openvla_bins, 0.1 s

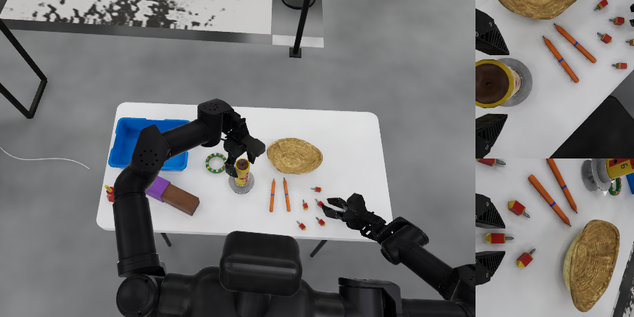R 359 185 1308, -47 -17 86, 76 -58 30, 31. L 21 39 1234, 15 60 79, -73 61 -32, 77. Camera 1298, 1 -44 -90

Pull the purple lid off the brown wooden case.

129 128 126 128 128 128 76 128 128 128 128 128 128 186
